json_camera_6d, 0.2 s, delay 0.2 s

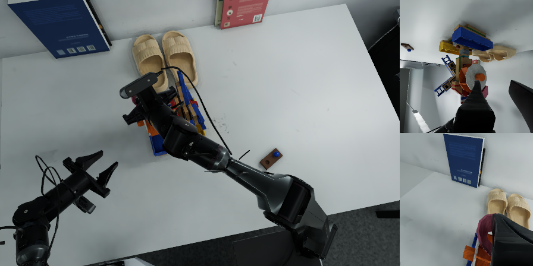R -154 -105 710, -49 -53 69, 82 -54 17, 0. L -253 77 748, 51 -52 68, -81 -57 16, 47. Camera 930, 0 -29 -96
{"right": {"position": [-0.154, -0.105, 0.710], "rotation": [-0.281, -0.651, -0.706, 0.823, -0.541, 0.171], "gripper": 0.000}, "left": {"position": [-0.253, 0.077, 0.748], "rotation": [-0.306, 0.634, 0.711, -0.807, -0.569, 0.160], "gripper": 0.047}}

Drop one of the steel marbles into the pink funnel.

{"right": {"position": [-0.151, -0.106, 0.678], "rotation": [-0.276, -0.647, -0.711, 0.824, -0.540, 0.172], "gripper": 0.000}, "left": {"position": [-0.253, 0.077, 0.748], "rotation": [-0.308, 0.632, 0.711, -0.806, -0.570, 0.158], "gripper": 0.047}}
